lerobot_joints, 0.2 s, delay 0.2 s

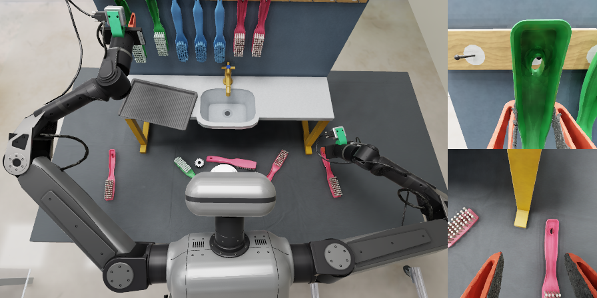R joints 31 98 -52 -31 -58 45, 423 -418 183, 54 9 -84, 19 -98 1, 50. L joints -67 136 -74 61 64 -78, 639 278 615, 100 0 -3, 0 -100 -1, 26. Camera -17 24 1172, 41 -2 -91, -2 -100 1
{"right_j1.pos": 31.1, "right_j2.pos": 97.6, "right_j3.pos": -51.7, "right_j4.pos": -31.4, "right_j5.pos": -57.5, "right_j6.pos": 45.3, "right_grip.pos": 51, "left_j1.pos": -66.9, "left_j2.pos": 136.3, "left_j3.pos": -73.7, "left_j4.pos": 61.0, "left_j5.pos": 63.5, "left_j6.pos": -78.0, "left_grip.pos": 26}

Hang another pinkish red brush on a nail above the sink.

{"right_j1.pos": 18.9, "right_j2.pos": 97.2, "right_j3.pos": -61.9, "right_j4.pos": -29.5, "right_j5.pos": -50.3, "right_j6.pos": 37.9, "right_grip.pos": 52, "left_j1.pos": -66.6, "left_j2.pos": 137.4, "left_j3.pos": -75.7, "left_j4.pos": 61.2, "left_j5.pos": 62.4, "left_j6.pos": -77.3, "left_grip.pos": 0}
